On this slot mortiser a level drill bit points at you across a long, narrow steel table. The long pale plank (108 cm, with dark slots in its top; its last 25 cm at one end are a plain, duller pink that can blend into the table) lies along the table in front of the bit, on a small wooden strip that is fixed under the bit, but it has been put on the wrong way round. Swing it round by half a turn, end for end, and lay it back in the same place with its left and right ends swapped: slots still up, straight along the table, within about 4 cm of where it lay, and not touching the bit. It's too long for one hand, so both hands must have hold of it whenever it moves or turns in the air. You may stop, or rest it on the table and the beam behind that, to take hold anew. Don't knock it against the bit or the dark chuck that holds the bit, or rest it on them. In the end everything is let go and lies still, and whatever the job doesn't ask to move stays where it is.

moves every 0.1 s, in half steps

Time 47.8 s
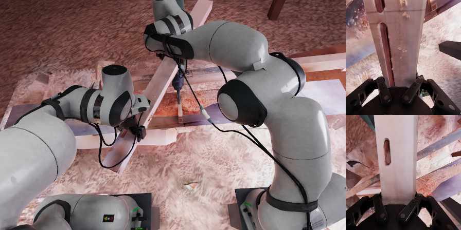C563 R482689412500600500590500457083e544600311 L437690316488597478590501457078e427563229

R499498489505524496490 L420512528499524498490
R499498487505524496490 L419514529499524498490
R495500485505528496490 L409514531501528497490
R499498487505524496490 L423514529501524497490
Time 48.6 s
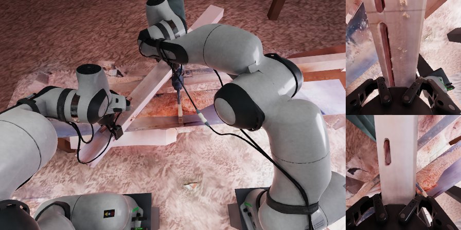C563 R476690407500600500580500440083e541599309 L413691321484597480580501440078e426563232

R491500476505526496490 L419514531500526500490
R490500474505526496490 L415512535500526500490
R487500471505530496490 L406512539500530500490
R491498476505526496490 L420512537500526500490
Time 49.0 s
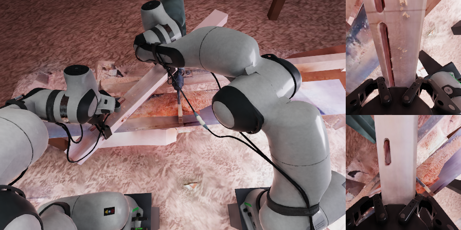C563 R472691403501600500574499433083e540598307 L401692323483597481574500433078e425563235

R487500473505526496490 L417512539500526500490
R484502470503528497490 L413512540500528500490
R479502464503530497490 L403512543500530500490
R483502468503526497490 L417512539500526500490
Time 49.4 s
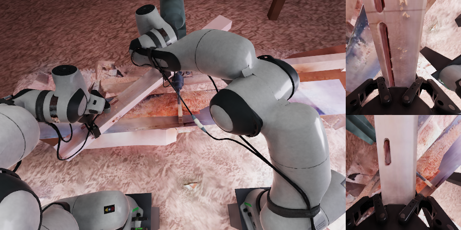C563 R467691398501600500568499426083e538597305 L390692326481597483567500426078e423562239

R481502465505528496490 L415514540502528499490
R478504462505528496490 L414514542503528501490
R474504457505530496490 L404514545503530501490
R479504464503528497490 L418512542503528501490
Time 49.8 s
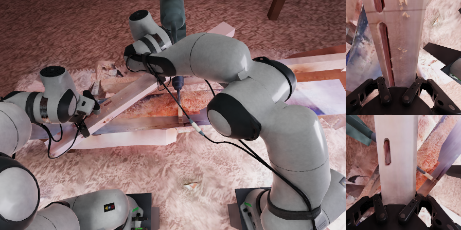C563 R463692394502600500561499421083e536596303 L379694328480597484561500421078e421562243

R474506459503528497490 L415514544503528501490
R471508456504530498490 L412514548503530501490
R466510450504532498490 L404516549503532501490
R473508455504530498490 L417514545503530501490
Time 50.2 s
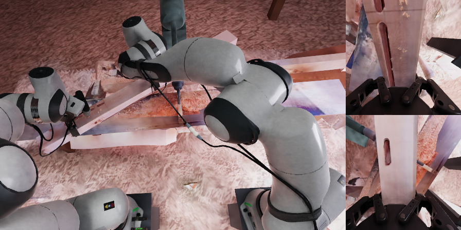C563 R457694387502600499552498414083e533595300 L366695331478597486551499414078e418563250

R468510451503530497490 L415516546503530501490
R464512446504532498490 L414518548503532501490
R457514441504534498490 L405520553503534501490
R465512448504530498490 L421518548503530501490
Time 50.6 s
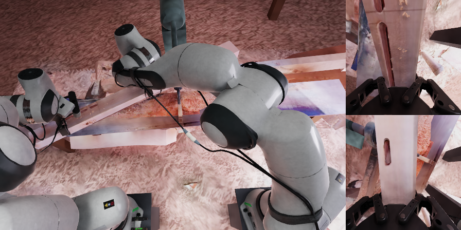C563 R450696379502600499542498409083e531595298 L354697334477597489542499409078e414564256

R460516443504532498490 L419522549503532501490
R457520441504532498490 L418524551503532501490
R451522432504536498490 L411528555504534500490
R459518444504530498490 L426524550504530500490
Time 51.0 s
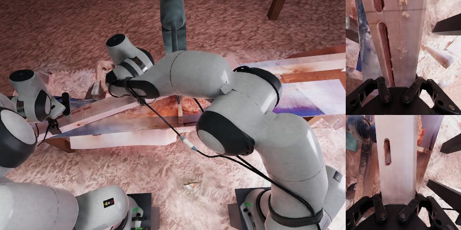C563 R443698370502600498530498405083e528595295 L342700337475596491530499405078e411566263

R458524442504530498490 L430532548504530498490
R458530442504530498490 L435538550504530498490
R452536439504532498490 L431542552505532497490
R459532450504526500490 L445538548505526497490
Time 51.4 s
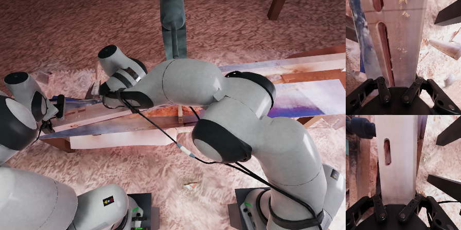C563 R438701362503600498520497402083e525595292 L333703340474596493519498402078e407568269

R460544452504526500490 L449550546505526497490
R461554454504524500490 L452558544505524496490
R469550466504520500490 L464554541505520496490
R476556478504516500490 L475560536505516496490
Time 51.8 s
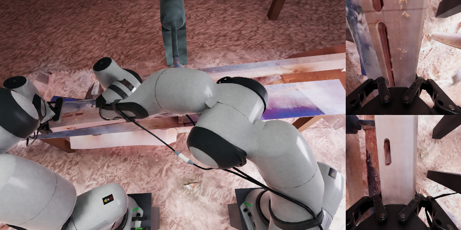C563 R432708353503600497509497400083e521597290 L326710343473596496508498400078e402572277

R485560492504512500490 L484564532505510496490
R492546502506508499490 L494550529506508495490
R495542504506506499490 L497548526506506495490
R496540506506506499490 L498544523507504497490
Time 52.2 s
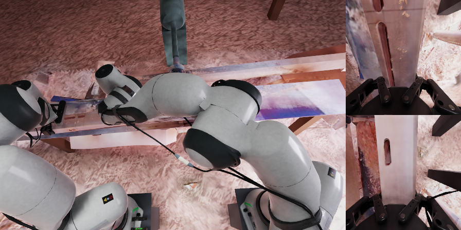C563 R431715352503600497506497400083e519600290 L325717345473596496506498400078e399576281

R495528504506504499490 L499532521505504497490
R495528504506504499490 L498532519505504497490
R495528504506504499490 L498532519505504497490
R495524504506504499490 L498528519505504497490
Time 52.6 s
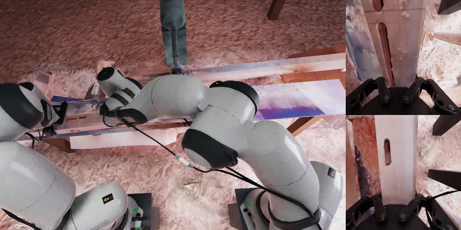C563 R431718352503600497506497400083e519601291 L325720345474596497506498400078e398577283

R495526504506504499490 L498528519505504497490
R495526504504504500490 L499528516505502497490
R495522504506504499490 L499524516505502497490
R496522506506504499490 L499524516505502497490
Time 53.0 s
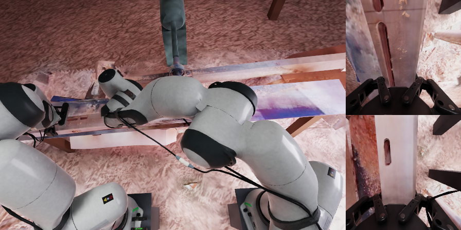C563 R431720352503600497506497400083e518602291 L325722345474596497505498400078e398579285

R495522504506504499490 L499524516505502497490
R495520504506504499490 L498524514505502497490
R495518504506504499490 L498522514505502497490
R495516504504504500490 L498518514505502497490
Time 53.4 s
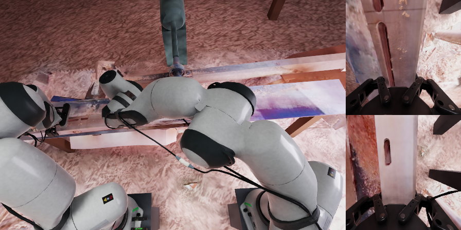C563 R431722352503600497506497400083e518603292 L325724345474596497505498400078e397580286

R495512504504504500490 L498516514505502497490
R495510504504504500490 L498514514505502497490
R495510504504504500490 L498514514505502497490
R495510504504504500490 L498514514505502497490
R495510504504504500490 L498514514505502497490
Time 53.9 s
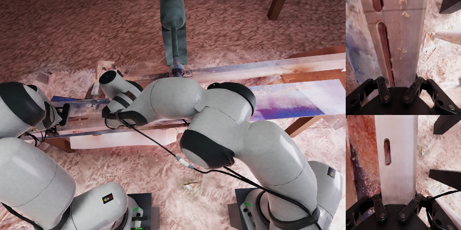C563 R431722353503600498506498400083e518603291 L324724346474596498505499400078e397580286

R497510503 L499512512
R496508502 L500510509
R498506501 L500504504
R498504501
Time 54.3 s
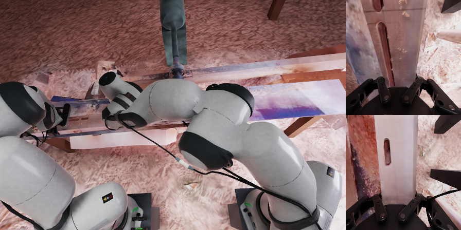C563 R431723353503600499505499400083e517603291 L324726347474597499504500400078e396581287

R500504500
R499504498
R499504498
R499504498
R499504498
R500504500
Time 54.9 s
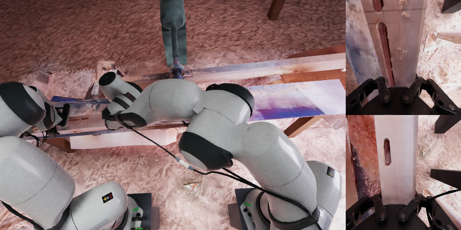C563 R430723353503600499505499400083e517603291 L324726347475597499504500400078e396581287

R500504500
R500504500
R502504499
R502504499500502500514 L503498501500500500514
R502504499500502500506 L503498501500500500512
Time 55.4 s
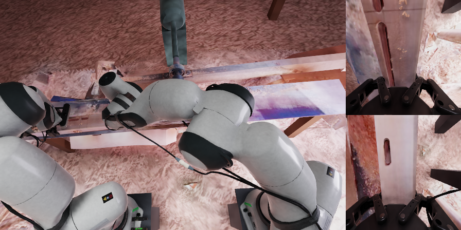C563 R430723353502600500505500400085e517603291 L324726347475597499504500400081e396581287

R502504499500502500506 L503500501500500500512
R505506496 L502498499500500500505
R515518491497500495500 L496498495
R522530490495498494500 L494498492
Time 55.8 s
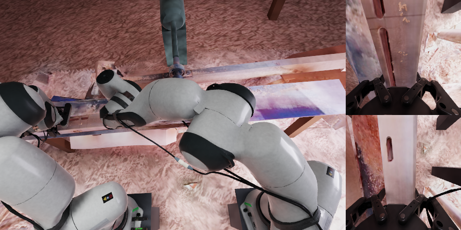C563 R427719354500600502504502400089e517602290 L325726348475597500502500400090e396581287

R524534489495498494500 L492498493
R524536489494498492500 L492498493
R524536489494498492500 L492498493
R524536489494498492500 L492498493
R524536489494498492500 L492498493
R527530487494498492500 L495492489
R529522487495498494500 L499486487
R527504487497498495500 L505474487
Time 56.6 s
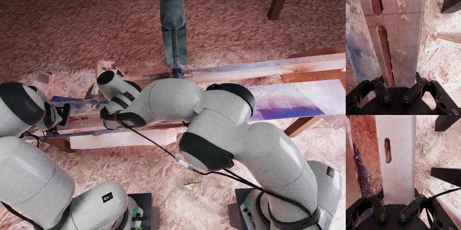C563 R429720353501600500504500400089e517602290 L325726348475597500503500400090e396581287

R527486487 L508460485
R527466487 L510444484
R527450487 L511432482
R529430487 L511414482
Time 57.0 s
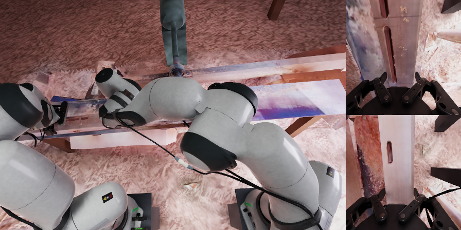C563 R429715353501600501504501400089e518600289 L324720348474597500504501400090e397578283

R527416487 L514402483
R527404487 L514388483
R527396487 L517382483
R525408488 L517392485
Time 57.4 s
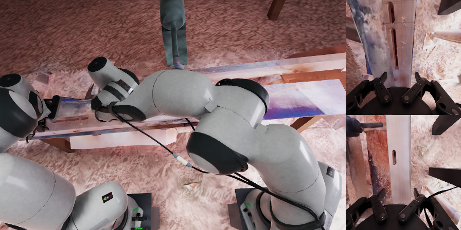C563 R430700353501600501504501400089e522594287 L323705347474597500504501400090e402572275

R522420490 L520406486
R520448491 L518434487
R516470492 L516456488
R513492494 L515478489
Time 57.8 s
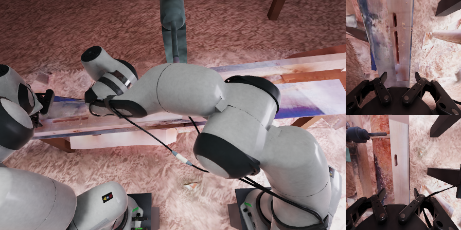C563 R431690352501600501503501400089e525590285 L324694347474597500504501400090e405569269

R511504495 L513492490
R511510495 L511498490
R511510495 L511498490
R511510495 L510496493
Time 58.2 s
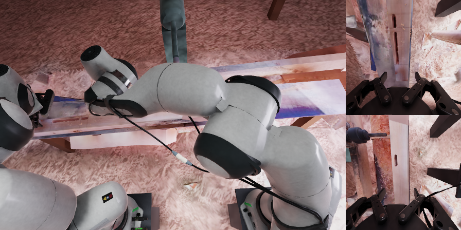C563 R431690352501600501503501400089e525589285 L325694346474597500504501400090e406568268

R511510495 L508494494
R511510495 L508494494
R507508497 L508494494
R506508499 L506494495
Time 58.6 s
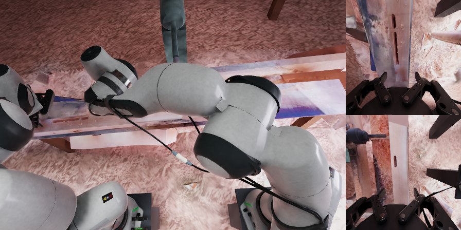C563 R432690352503600500504500400089e525589285 L325694346474597500504501400090e406568268

R503506501 L507494497
R503506501 L505496497
R500506500 L505496497
R500506500 L505496497
R500506500 L505496497
R500506500 L505496497
R500506500 L505496497
R500506500 L504498498
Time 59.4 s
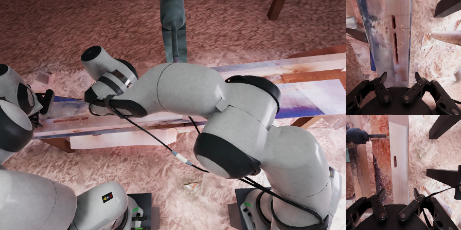C563 R432690352503600500504500400089e525590285 L325693346475597499504500400090e406568268

R500504500
hold
hold
hold
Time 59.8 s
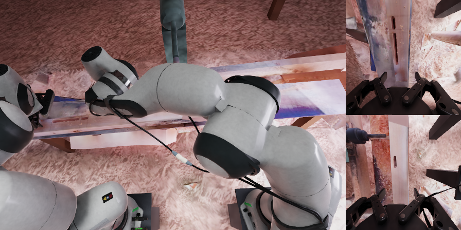C563 R432691352503600499505499400089e524590285 L326693346475597499504500400090e406568267

hold
hold
hold
hold
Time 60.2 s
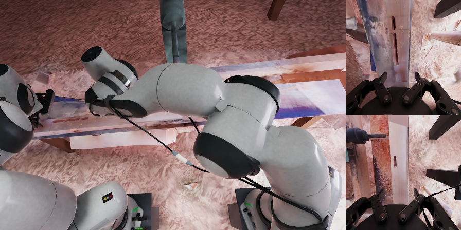C563 R432691352503600499505499400089e524590285 L326693346475597499504500400090e406568267

hold
hold
hold
hold
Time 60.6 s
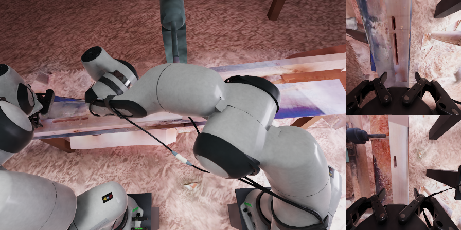C563 R432691352503600500505499400089e524590285 L326693346475597499504500400090e406568267

hold
hold
hold
hold
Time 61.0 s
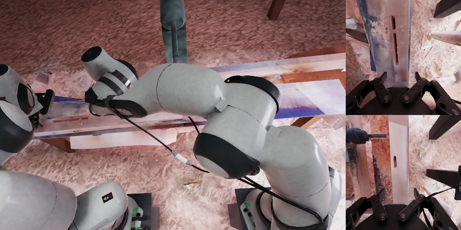C563 R432691352503600500505499400089e524590285 L326693346475597499504500400090e406568267

done
